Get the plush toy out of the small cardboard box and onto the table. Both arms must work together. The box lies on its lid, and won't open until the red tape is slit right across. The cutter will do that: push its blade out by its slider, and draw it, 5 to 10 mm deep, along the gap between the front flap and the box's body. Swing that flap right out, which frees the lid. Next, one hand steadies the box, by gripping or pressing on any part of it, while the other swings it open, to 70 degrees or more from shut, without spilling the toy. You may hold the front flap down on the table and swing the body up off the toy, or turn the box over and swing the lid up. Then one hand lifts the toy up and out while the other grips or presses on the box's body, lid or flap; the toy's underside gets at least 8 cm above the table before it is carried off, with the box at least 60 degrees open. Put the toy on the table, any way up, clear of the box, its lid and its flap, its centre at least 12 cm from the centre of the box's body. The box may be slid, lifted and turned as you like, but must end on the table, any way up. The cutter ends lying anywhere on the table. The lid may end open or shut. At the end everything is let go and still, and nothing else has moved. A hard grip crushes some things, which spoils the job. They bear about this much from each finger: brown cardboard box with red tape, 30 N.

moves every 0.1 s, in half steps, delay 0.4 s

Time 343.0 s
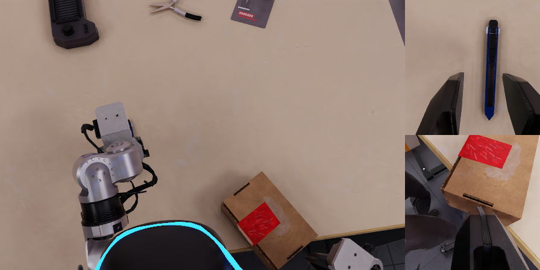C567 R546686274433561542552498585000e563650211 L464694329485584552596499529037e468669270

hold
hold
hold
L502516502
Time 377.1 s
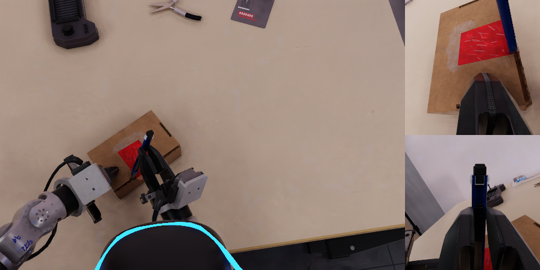C567 R477670318455475586571548551013e532682249 L463689315557552564553536423000e419649247

R527496522 L496508497
R529496522 L497508495
R527496522 L499506496
R531496523 L499506496
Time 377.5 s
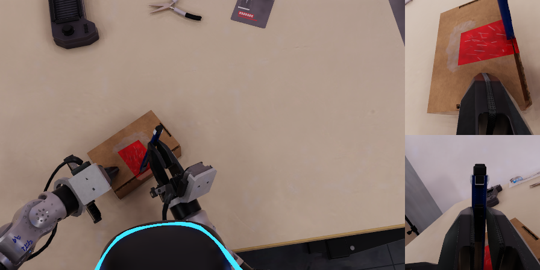C567 R481671321455476586571548551013e534682250 L463689315557552564553536423000e419649247

R531496523 L499508496
R529498522 L497508495
R529496522 L497508495
R520498517 L497508495
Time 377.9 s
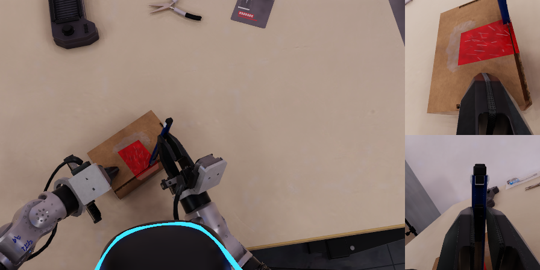C567 R485670324455476586571548551013e537682252 L463689315557552564553536423000e419649247

R515502506494502497490 L496508497
R514504500491502495490 L497508495
R513502494489502492490 L497508495
R511502492487502490490 L499508496
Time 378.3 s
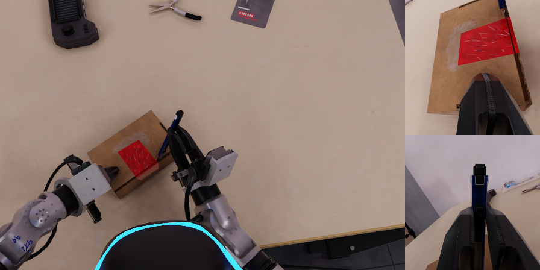C567 R489670327455475586571549551013e539681253 L463689315557552564553536423000e419649247

R509506491484500488490 L497508495
R510510489482500485490 L497508495
R507508493487500490490 L497508495
R505502497493500495490 L497508495
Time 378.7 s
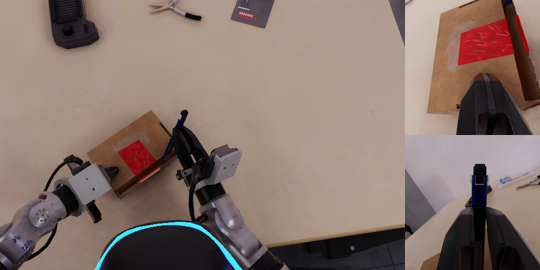C567 R491671327455481587573549548013e542681253 L463689315557552564553536423000e419649247

L497508495
R504498501 L497508495
R504498503 L497508495
R506498503 L497508495
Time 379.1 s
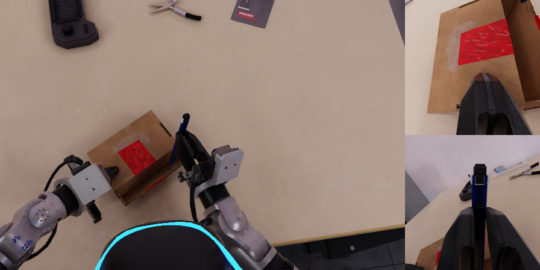C567 R492672326454492588576548544013e545680252 L463689315557552564553536423000e419649247

R504498503 L497508495
R504498503 L497508495
L496508497
L497508495
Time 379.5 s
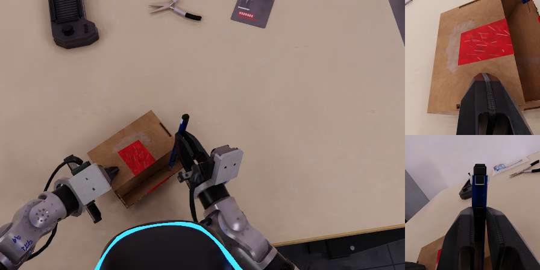C567 R492672326454493588576548544013e545680252 L463689315557552564553536423000e419649247

L497508495
L499508496
L496508497
L497508495
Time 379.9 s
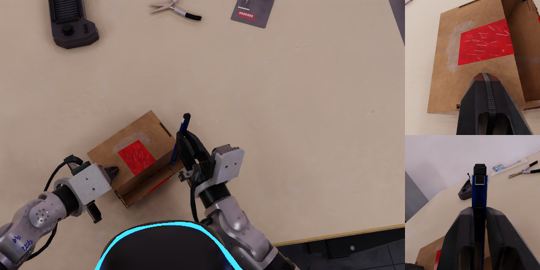C567 R493672326454493589576548543013e546679254 L463689315557552564553536423000e419649247

R491478507494492489490 L499508496
R484458512487486476490 L499508496
R486466516483480467490 L497508495
R494492515479478465490 L497508495
R504514517477478464490 L497508495
R508518517477480464490 L497508495
R508524517477480464490 L497508495
R511530520477482464490 L497508495
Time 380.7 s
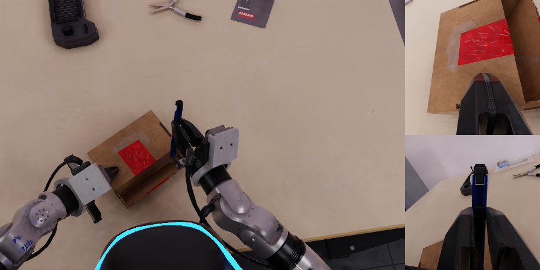C567 R491666329447504584579539548013e549675262 L463689315557552564553536423000e419649247

R516532518477482464490 L497508495
R516532516477482464490 L496508497
R520536515477482464490 L497508495
R520542513475482464490 L497508495
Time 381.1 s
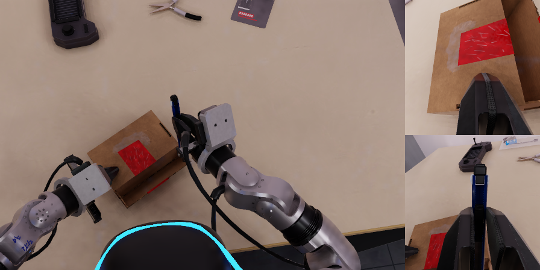C567 R491668331439526575579527555013e553667272 L463689315557552564553536423000e419649247

R527548510477482464490 L499508496
R529550508477482464490 L497508495
R535556507479484463490 L497508495
R541558512481484461490 L496508497
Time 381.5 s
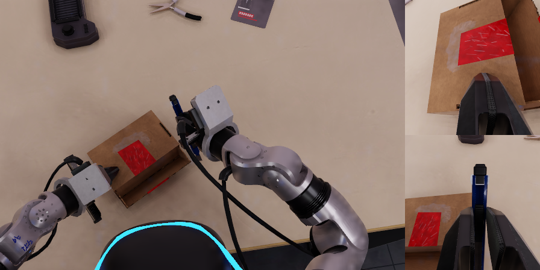C567 R492672333438547562576517563013e554659279 L463689315557552564553536423000e419649247

R547562509481484461490 L496508497
R551562509481486461490 L497508495
R554562506481486461490 L499508496
R552558505483486463490 L499508496
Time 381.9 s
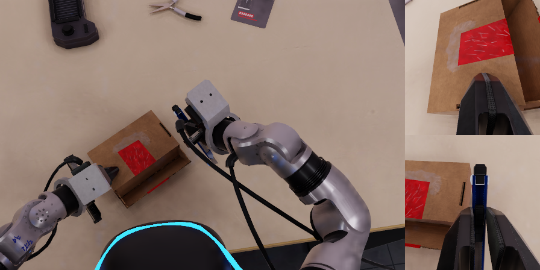C567 R495680332442567546569511571013e553652284 L463689315557552564553536423000e419649247

R538540505490490474490 L499508496
R531534507493494481490 L499508496
R525526510496496485490 L499508496
R523522511498496486490 L497508495
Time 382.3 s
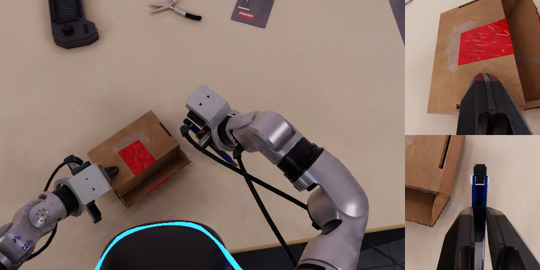C567 R502691332454583531561505579013e550647288 L463689315557552564553536423000e419649247

R520516513500496488490 L497508495
R518512515499498490490 L496508497
R514504516501500492490 L496508497
R510504516 L497508495
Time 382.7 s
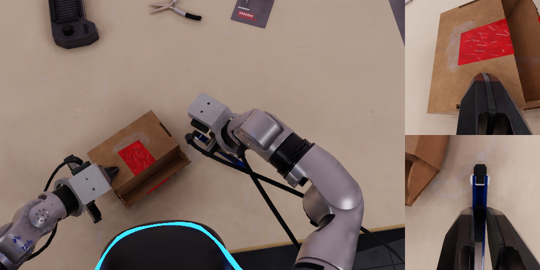C567 R506698330463590521556504583013e548646289 L463689315557552564553536423000e419649247

R506506515 L499508496
R504508515504502499490 L499508496
R506508515 L497508495
R508502515502504498518 L499508496
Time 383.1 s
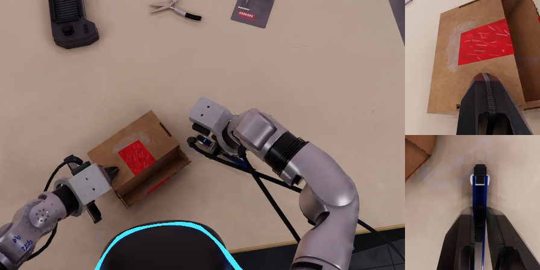C567 R509701330468593518554503584013e546646290 L463689315557552564553536423000e419649247

R506498515504504499518 L499508496
R506496513504504499514 L497508495
R506496513 L497508495
R506496511 L496508497
